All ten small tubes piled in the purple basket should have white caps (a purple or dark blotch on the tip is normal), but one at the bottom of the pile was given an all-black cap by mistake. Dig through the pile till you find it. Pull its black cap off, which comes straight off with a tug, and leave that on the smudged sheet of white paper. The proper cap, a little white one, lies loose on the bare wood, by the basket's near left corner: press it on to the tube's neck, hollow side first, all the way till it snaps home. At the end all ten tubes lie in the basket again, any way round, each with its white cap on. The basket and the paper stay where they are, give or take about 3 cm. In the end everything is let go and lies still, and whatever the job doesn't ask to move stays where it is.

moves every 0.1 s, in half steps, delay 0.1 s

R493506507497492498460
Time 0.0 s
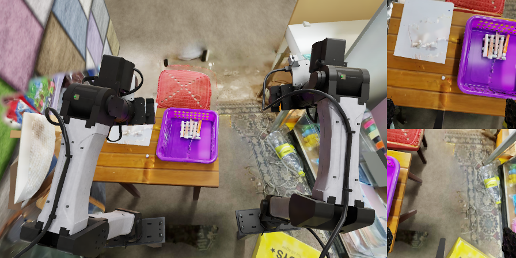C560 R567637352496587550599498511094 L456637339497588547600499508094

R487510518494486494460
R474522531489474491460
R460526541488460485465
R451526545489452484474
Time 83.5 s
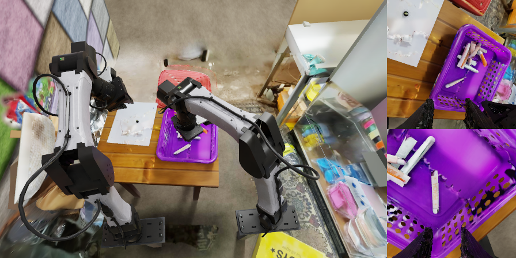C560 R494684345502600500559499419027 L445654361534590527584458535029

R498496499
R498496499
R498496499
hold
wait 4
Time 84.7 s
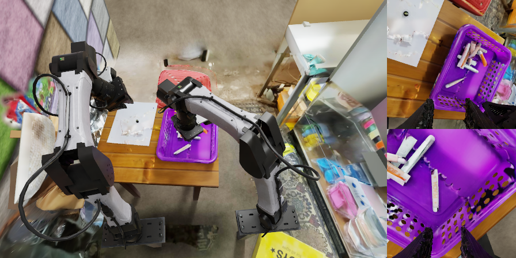C560 R494683345501600500559499419027 L445654361534590527584458535029

hold
hold
hold
hold
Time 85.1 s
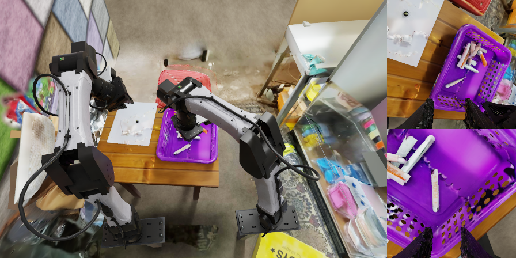C560 R494683345501600500559499419027 L445654361534590527584458535029

done
